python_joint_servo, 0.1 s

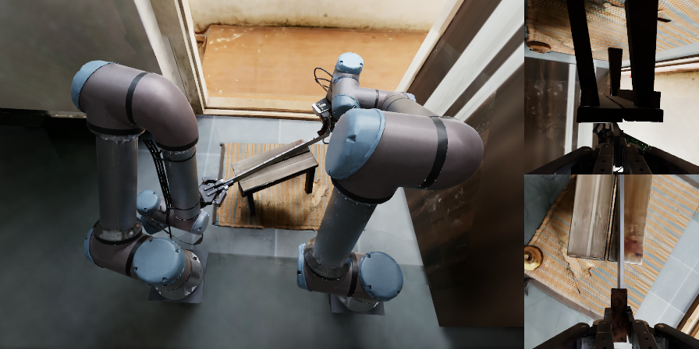R joints 84 -73 109 -125 -89 52, 551 -198 276, 0 1 -100, 84 55 0, 18. L joints 75 -52 159 -106 -230 179, 326 154 222, 57 -82 0, 82 57 -5, 7. Camera -133 19 1153, 47 2 -88, 6 -100 1
right.servo_j([1.469, -1.277, 1.899, -2.187, -1.560, 0.909])
right.gripper.move(0.018)
left.servo_j([1.306, -0.916, 2.780, -1.850, -4.014, 3.117])
left.gripper.move(0.007)

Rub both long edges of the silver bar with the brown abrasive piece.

right.servo_j([1.467, -1.279, 1.899, -2.186, -1.560, 0.906])
right.gripper.move(0.000)
left.servo_j([1.298, -0.916, 2.784, -1.853, -4.032, 3.164])
left.gripper.move(0.000)
